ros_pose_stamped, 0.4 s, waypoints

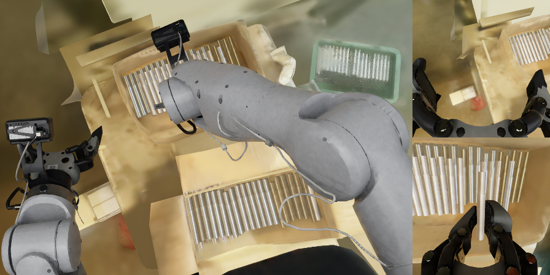R 533 -40 114, 38 -12 -92, 11 -98 18, 10. L 457 233 245, 81 -15 -56, -16 -99 2, 121. Camera 227 28 1170, 16 -4 -99, -26 -97 0
right_pose: {position: {x: 0.5334, y: -0.0402, z: 0.1142}, orientation: {x: 0.976, y: 0.071, z: 0.191, w: 0.077}}
right_gripper: {position: 0.0101}
left_pose: {position: {x: 0.4571, y: 0.2335, z: 0.2445}, orientation: {x: 0.882, y: -0.066, z: 0.465, w: 0.049}}
left_gripper: {position: 0.1206}

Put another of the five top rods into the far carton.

right_pose: {position: {x: 0.5486, y: -0.0351, z: 0.0590}, orientation: {x: 0.976, y: 0.071, z: 0.192, w: 0.077}}
right_gripper: {position: 0.0000}
